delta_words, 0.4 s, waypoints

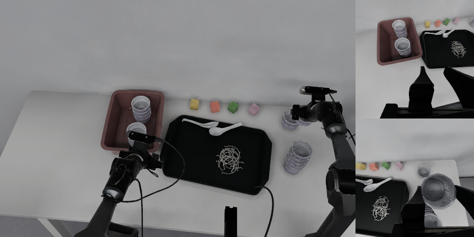R 465 1030 756, 5 84 54, 99 0 -10, 76. L -105 1031 587, 20 75 63, 95 0 -31, 50. Camera 1237, 0 81 58, 100 0 0

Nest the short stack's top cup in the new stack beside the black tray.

R left 15 up 2 near 83 tipaway 6 ccw 1 close 11 L right 0 open 1
